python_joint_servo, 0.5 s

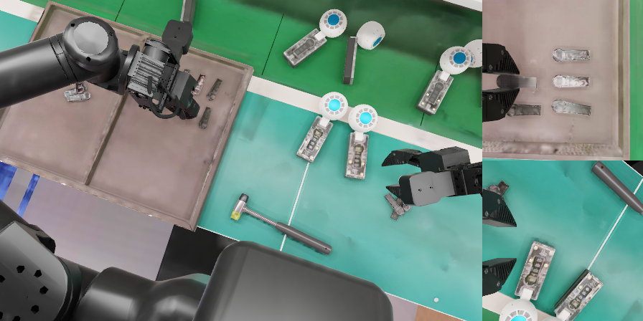R joints -48 -80 62 -134 -3 21 69, 340 -210 87, 1 27 -96, 87 48 14, 42. L joints -81 73 -94 -115 153 45 70, 350 266 48, 0 0 -100, -3 -100 0, 18. Camera 143 52 862, 16 6 -98, 31 -95 -1
right.servo_j([-0.840, -1.401, 1.085, -2.331, -0.053, 0.362, 1.205])
right.gripper.move(0.042)
left.servo_j([-1.411, 1.275, -1.633, -2.005, 2.668, 0.781, 1.214])
left.gripper.move(0.018)

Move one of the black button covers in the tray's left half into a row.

right.servo_j([-0.743, -1.564, 1.132, -2.238, -0.188, 0.415, 1.033])
left.servo_j([-1.411, 1.276, -1.633, -2.006, 2.670, 0.781, 1.215])
left.gripper.move(0.004)
